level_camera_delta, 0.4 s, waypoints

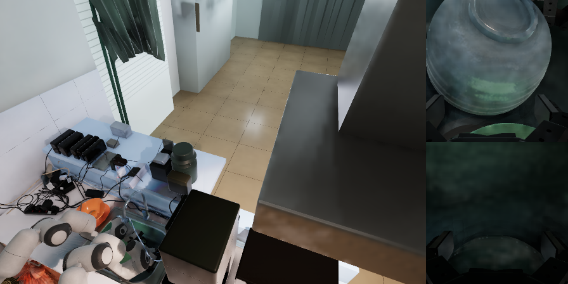R -375 1668 658, 33 94 7, -50 24 -83, 85. L -484 1666 718, 52 75 -41, -40 -21 -89, 85. Camera 1512, 0 66 75, 100 0 0

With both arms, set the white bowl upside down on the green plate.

R473484512503501502500 L521483482499504502500
